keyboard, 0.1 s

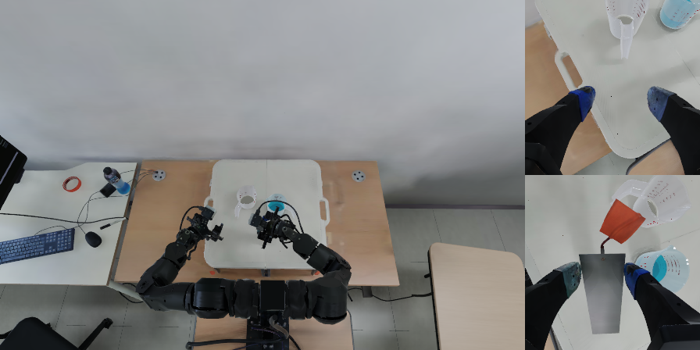R -20 1205 432, -45 81 39, 35 -24 91, 43. L -206 1192 444, 36 71 60, 86 0 -52, 54. Camera 1365, -1 88 48, 100 1 0

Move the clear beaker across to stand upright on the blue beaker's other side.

R> a3 f11 s9 k2 q3 l3 x13
